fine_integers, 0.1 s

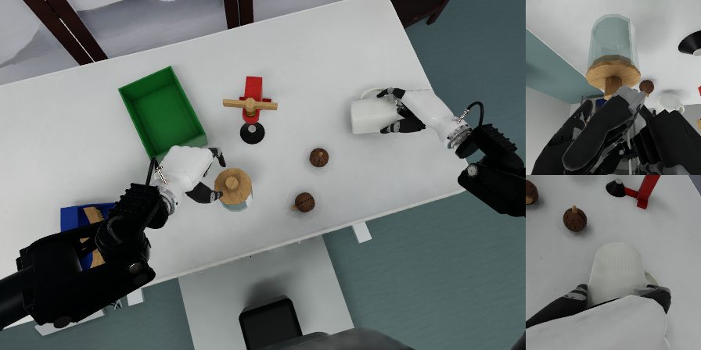R 457 -367 74, 25 64 -73, 97 -14 21, 70, tips -18 125 190, -11 197 185, -25 143 149, -46 147 143, -68 151 138. L 386 16 141, -23 -60 -76, 94 -35 0, 51, tips 43 109 189, 43 193 192, 49 130 148, 69 135 140, 89 138 129. Camera 191 -17 810, 26 -7 -96, -26 -96 0
45711,-36678,7356,-19315,-18255,-9579,7014,-1823,12520,18979,-1111,19732,18544,-2493,14252,14899,-4631,14743,14332,-6771,15076,13820,38599,1578,14083,21630,15028,-7918,5057,4330,10855,18942,4262,19316,19201,4928,13038,14838,6933,13456,14024,8935,13792,12938

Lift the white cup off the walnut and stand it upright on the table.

49029,-36302,9381,-19797,-20860,-7787,6104,-1823,12519,18980,-1111,19732,18544,-2493,14252,14899,-4631,14743,14332,-6771,15076,13820,38574,1592,14067,21630,15037,-7924,4802,4326,10825,18941,4255,19341,19194,4928,13038,14838,6933,13456,14024,8935,13792,12938
